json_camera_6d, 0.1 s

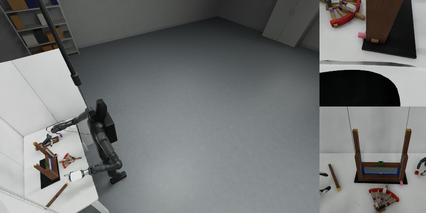R -1272 468 1792, 38 92 14, -77 40 -50, 36, tips -60 124 174, -55 183 167, -41 122 106, -58 127 97, -85 124 93. L -879 647 1494, -88 19 43, -45 -5 -89, 46, tips -5 119 188, -5 185 181, 5 124 115, 24 130 113, 45 130 116. Camera 1692, 0 -70 -72
{"right": {"position": [-1.272, 0.468, 1.792], "rotation": [0.511, -0.077, -0.856, -0.773, 0.395, -0.497], "gripper": 0.036, "thumb": [-0.060, 0.124, 0.174], "index": [-0.055, 0.183, 0.167], "middle": [-0.041, 0.122, 0.106], "ring": [-0.058, 0.127, 0.097], "little": [-0.085, 0.124, 0.093]}, "left": {"position": [-0.879, 0.647, 1.494], "rotation": [0.142, 0.981, -0.132, -0.450, -0.054, -0.891], "gripper": 0.046, "thumb": [-0.005, 0.119, 0.188], "index": [-0.005, 0.185, 0.181], "middle": [0.005, 0.124, 0.115], "ring": [0.024, 0.130, 0.113], "little": [0.045, 0.130, 0.116]}}

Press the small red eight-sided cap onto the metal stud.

{"right": {"position": [-1.297, 0.478, 1.795], "rotation": [0.439, -0.065, -0.896, -0.828, 0.359, -0.431], "gripper": 0.044, "thumb": [-0.060, 0.124, 0.174], "index": [-0.055, 0.183, 0.167], "middle": [-0.041, 0.122, 0.106], "ring": [-0.058, 0.127, 0.097], "little": [-0.085, 0.124, 0.093]}, "left": {"position": [-0.879, 0.647, 1.494], "rotation": [0.142, 0.981, -0.130, -0.449, -0.053, -0.892], "gripper": 0.050, "thumb": [-0.005, 0.119, 0.188], "index": [-0.005, 0.184, 0.181], "middle": [0.005, 0.124, 0.115], "ring": [0.024, 0.130, 0.113], "little": [0.045, 0.130, 0.116]}}
